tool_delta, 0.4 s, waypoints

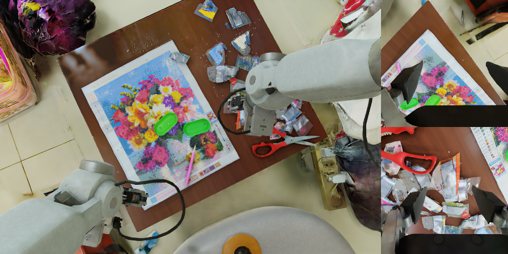R 155 994 181, -2 100 1, -99 -2 12, 67. L -171 925 -34, 0 100 0, -98 0 22, 92. Camera 1045, 0 99 14, 100 0 0

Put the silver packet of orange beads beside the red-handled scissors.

R500492502500501498501 L500500500500500500501
